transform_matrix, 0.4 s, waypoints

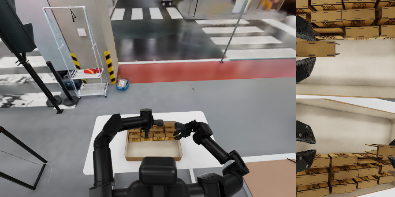R 468 -198 176, 14 47 -87, 99 -4 14, 14. L 491 35 182, 1 0 -100, -100 5 -1, 34. Camera -98 42 1249, 69 -3 -72, -5 -100 -1
right matrix: -0.032 0.989 0.144 0.468 0.884 -0.040 0.467 -0.198 0.467 0.143 -0.873 0.176; gripper: 0.014
left matrix: -0.051 -0.999 0.007 0.491 -0.999 0.051 0.003 0.035 -0.003 -0.007 -1.000 0.182; gripper: 0.034

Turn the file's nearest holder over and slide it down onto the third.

right matrix: -0.031 0.989 0.144 0.468 0.883 -0.040 0.467 -0.198 0.468 0.141 -0.873 0.176
left matrix: -0.054 -0.998 -0.008 0.534 -0.999 0.054 -0.002 0.033 0.002 0.008 -1.000 0.174; gripper: 0.021
